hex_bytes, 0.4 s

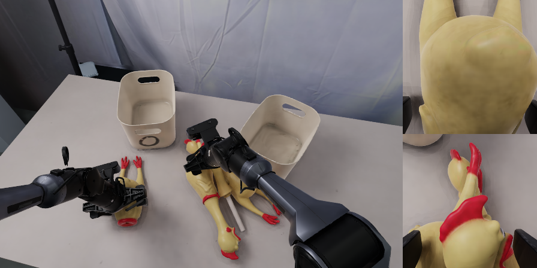R 19 625 403, -18 86 49, 90 -6 44, 83. L -207 690 284, 19 97 16, 96 -21 17, 100. Camera 723, 0 79 61, 100 0 0

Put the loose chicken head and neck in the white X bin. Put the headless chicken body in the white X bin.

8018018007FC7F880FE6C7FC815805800808801B60
